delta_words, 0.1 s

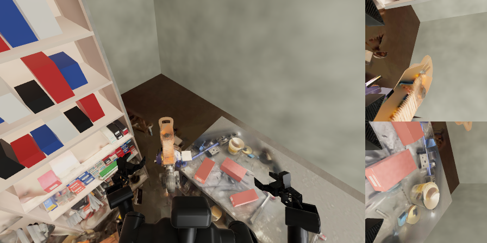R 493 980 404, -25 58 78, 95 -1 32, 103. L -294 1000 561, 29 29 91, 95 0 -30, 103. Camera 1206, 1 76 65, 100 -1 0

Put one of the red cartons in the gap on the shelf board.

R left 4 down 6 away 6 tipnear 3 ccw 1 tipright 1
